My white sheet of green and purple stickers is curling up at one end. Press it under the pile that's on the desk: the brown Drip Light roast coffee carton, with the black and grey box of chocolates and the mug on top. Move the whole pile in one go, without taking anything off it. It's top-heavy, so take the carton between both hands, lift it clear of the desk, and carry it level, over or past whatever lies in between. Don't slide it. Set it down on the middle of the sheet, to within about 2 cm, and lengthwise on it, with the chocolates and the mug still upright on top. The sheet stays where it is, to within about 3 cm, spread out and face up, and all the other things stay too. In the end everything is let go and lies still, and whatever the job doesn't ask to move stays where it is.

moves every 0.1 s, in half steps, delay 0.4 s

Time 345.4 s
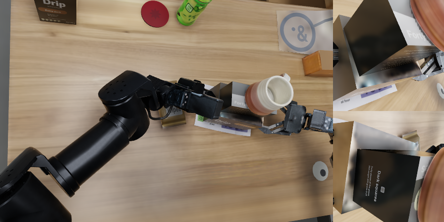C570 R626675287423558526517478596074e670603199 L588673294586551510485542410004e484624228

R512494499 L488492505
R516490496 L485490506
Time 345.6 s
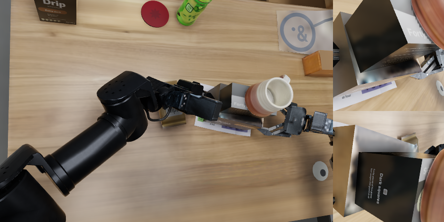C570 R626675286422557526517479596074e670603199 L587673293585551509484542410004e483623229

R512494499 L488492505
R506498499 L494498503
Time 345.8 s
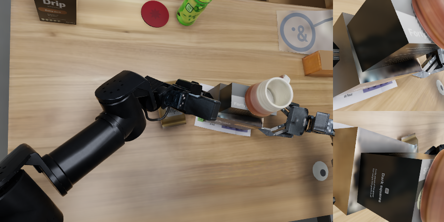C570 R627674286422557526517479596074e670603198 L586673293585552508484541410004e482623229

hold
hold
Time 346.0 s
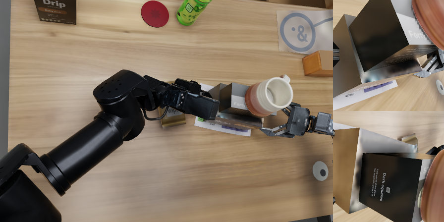C570 R628674285422557526517479596074e671602198 L585672294585552508484541411004e481622229

hold
R510492499500500502510 L490492503502500502530
